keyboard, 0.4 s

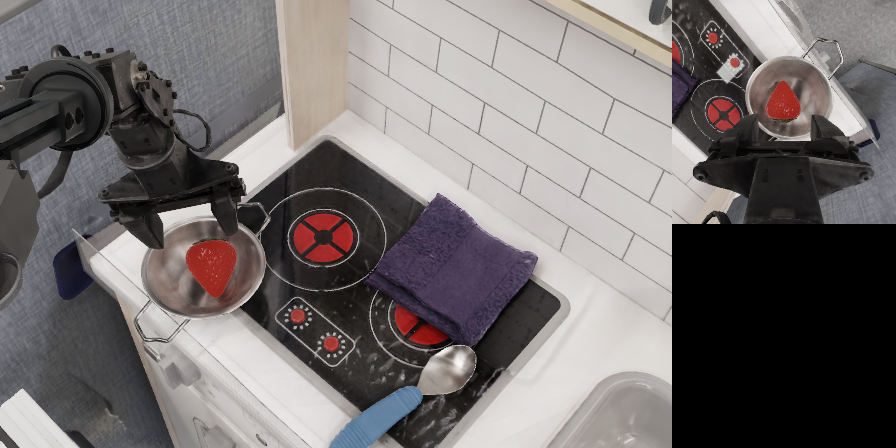R -111 529 387, 17 98 5, -98 18 -11, 52. Camera 606, 0 81 59, 100 0 0

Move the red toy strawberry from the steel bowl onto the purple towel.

> d4 f20 q1 j1 x1
